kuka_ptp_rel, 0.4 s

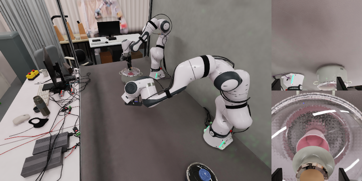R joints -5 -21 -1 -154 4 123 18, 344 -541 185, -16 8 -98, -41 -91 -1, 89. L joints -16 19 -10 -99 -45 110 -71, 506 103 295, -31 -64 -71, 90 -43 -1, 88. Camera 778 856 950, -27 -75 -61, -94 34 0

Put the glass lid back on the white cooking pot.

R: PTP_REL {A1 -0.38, A2 -2.85, A3 -0.17, A4 7.49, A5 -0.49, A6 -10.43, A7 0.26}
R: GRIP(88.2)
L: GRIP(88.1)
